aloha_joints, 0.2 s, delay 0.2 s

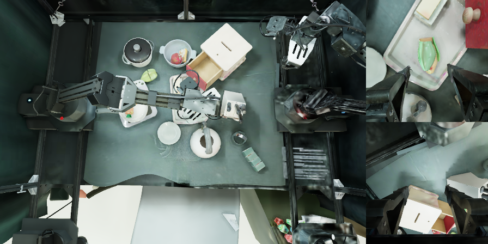R joints -43 -35 29 1 94 -19, 117 -339 251, 0 1 -100, -92 39 0, 60. L joints -6 49 -43 14 100 -139, -2 -40 78, 28 24 -93, 68 -74 1, 57. Camera -230 1 946, 18 1 -98, 1 -100 -1
[-0.100, 0.856, -0.758, 0.253, 1.742, -2.426, 0.90, -0.756, -0.609, 0.504, 0.016, 1.649, -0.332, 0.95]

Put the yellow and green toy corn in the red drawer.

[-0.092, 0.859, -0.679, 0.252, 1.662, -2.471, 0.92, -0.756, -0.609, 0.504, 0.016, 1.649, -0.332, 0.95]
